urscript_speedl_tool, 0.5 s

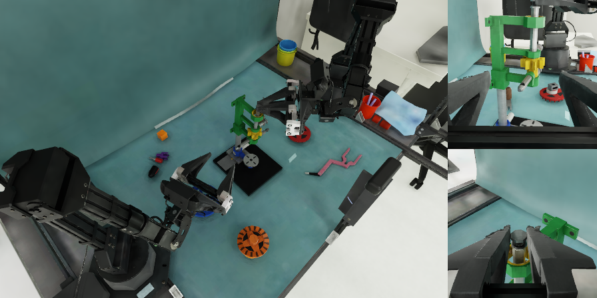R 94 538 537, -98 12 13, 13 -2 99, 13. L -12 606 409, 52 -17 84, 85 0 -53, 62. Camera 824, 0 80 60, 100 0 0

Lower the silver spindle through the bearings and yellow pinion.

speedl(in_tool([-0.011, 0.000, -0.001, 0.00, 0.00, 0.00]), a=5) # right
rq_move(255) # right
speedl(in_tool([0.000, 0.000, 0.000, 0.00, 0.00, 0.00]), a=5) # left
rq_move(14) # left
